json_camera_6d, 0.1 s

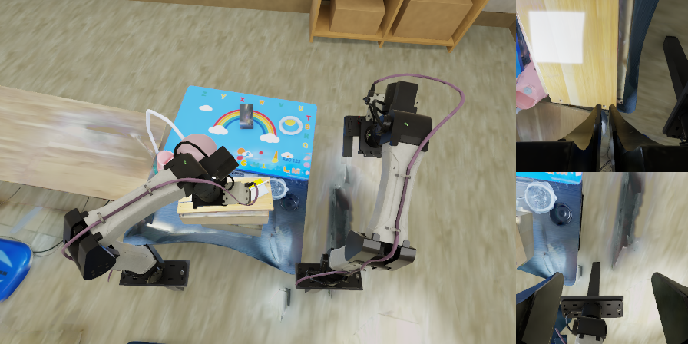R 282 -53 795, 0 -3 100, 100 4 0, 87. L -155 83 871, 11 32 94, 0 95 -33, 7. Camera 1086, 2 -46 -89
{"right": {"position": [0.282, -0.053, 0.795], "rotation": [0.035, -0.999, -0.028, 0.999, 0.035, 0.003], "gripper": 0.087}, "left": {"position": [-0.155, 0.083, 0.871], "rotation": [0.994, -0.039, -0.103, 0.003, 0.945, -0.326], "gripper": 0.007}}

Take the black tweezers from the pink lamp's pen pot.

{"right": {"position": [0.282, -0.053, 0.795], "rotation": [0.035, -0.999, -0.028, 0.999, 0.035, 0.003], "gripper": 0.087}, "left": {"position": [-0.143, 0.094, 0.892], "rotation": [0.995, 0.092, 0.032, -0.068, 0.888, -0.455], "gripper": 0.000}}
